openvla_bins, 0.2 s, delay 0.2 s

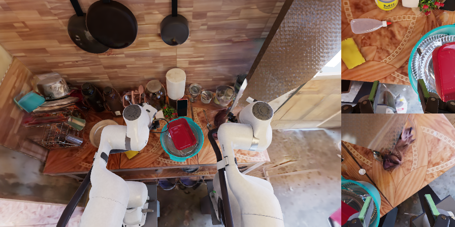R 346 59 931, 10 20 98, 83 53 -19, 80. L -120 92 989, 7 28 96, 96 -26 1, 63. Camera 1210, -2 -49 -87

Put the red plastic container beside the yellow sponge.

127 129 129 125 132 139 196 141 132 132 121 129 124 150
